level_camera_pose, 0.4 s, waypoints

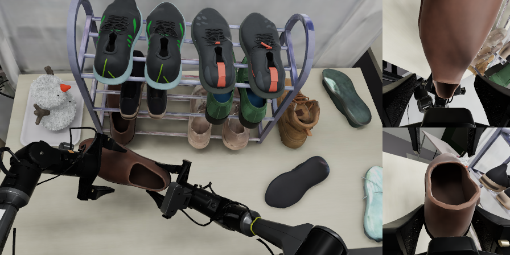R -23 864 261, -81 31 49, 31 -49 82, 73. L -131 804 265, 64 75 16, 25 -40 88, 99. Camera 1046, 8 90 44, 100 -9 0
R494716315419531549531451582073 L467701316564575516525460588099

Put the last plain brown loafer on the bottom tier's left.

R509713316425529559537445575033 L467700316563576517525460588100
